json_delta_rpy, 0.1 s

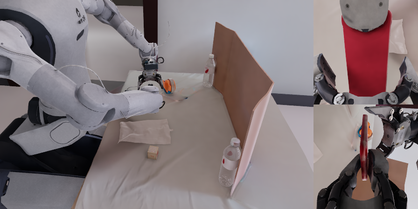R 341 207 205, -15 90 -42, -6 42 91, 11. L 334 254 186, 17 -78 -60, -98 -18 -4, 125. Camera 507 -775 827, -11 81 -57, 99 14 0

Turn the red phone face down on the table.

{"right": {"grip": 0.00}, "left": {"grip": 0.97}}
